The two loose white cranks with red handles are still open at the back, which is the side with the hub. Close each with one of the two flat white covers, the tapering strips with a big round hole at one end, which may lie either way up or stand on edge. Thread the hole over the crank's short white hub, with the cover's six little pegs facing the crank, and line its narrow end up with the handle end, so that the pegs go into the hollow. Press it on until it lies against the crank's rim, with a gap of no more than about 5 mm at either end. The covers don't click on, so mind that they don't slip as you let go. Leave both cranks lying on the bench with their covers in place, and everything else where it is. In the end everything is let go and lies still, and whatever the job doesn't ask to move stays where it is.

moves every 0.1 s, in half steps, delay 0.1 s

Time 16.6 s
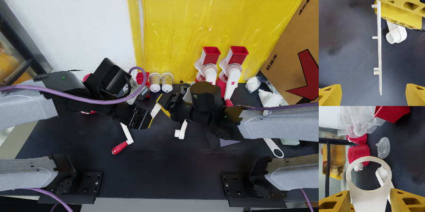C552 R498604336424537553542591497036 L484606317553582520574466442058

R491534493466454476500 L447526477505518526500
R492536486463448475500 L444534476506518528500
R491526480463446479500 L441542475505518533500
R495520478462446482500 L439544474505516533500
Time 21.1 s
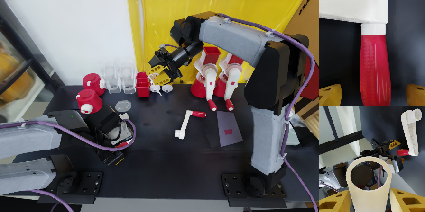C552 R490584345419544461549587498036 L456640302518598512561498420058

L520510515507498491500
L515514509503498492500
L500500500500500500500
L500500500
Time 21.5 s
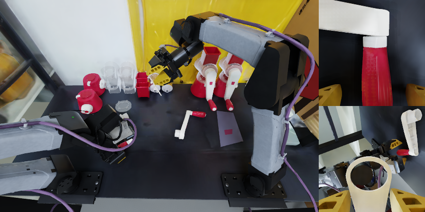C552 R490584345419544461549587498036 L457640304520597514561499420058

hold
hold
L500500500500500500460
L500500500500500500460
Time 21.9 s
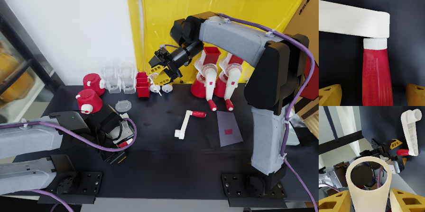C552 R490584345419544461549587498036 L457640304520597515561500420049

L501500497500500500460
L501500497500500500475
L500500500500500500475
L500500500499500498475
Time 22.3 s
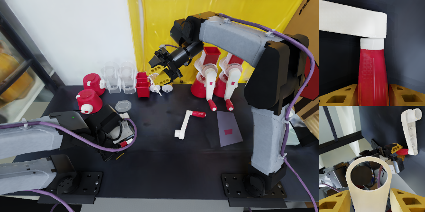C552 R490584345420544461549587498036 L457640304520597515560500420026

R497506499 L503470503499504494490
R495512498 L507440506499508487490
R495512498 L509436507499508487490
R492520497 L516432513501520476490
R488522497 L516440513499532468490
